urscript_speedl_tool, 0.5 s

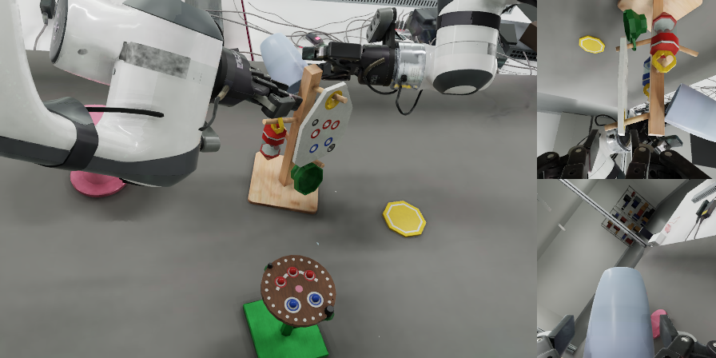R 133 484 719, -99 14 8, 16 78 61, 85. L 91 432 548, 75 49 44, -55 10 83, 34. Camera 787, 11 75 65, 99 -14 0

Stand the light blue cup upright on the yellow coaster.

speedl(in_tool([-0.001, 0.003, 0.046, -0.01, 0.00, 0.02]), a=5) # right
rq_move(0) # right
speedl(in_tool([0.001, -0.001, -0.003, 0.00, 0.00, 0.00]), a=5) # left
rq_move(154) # left
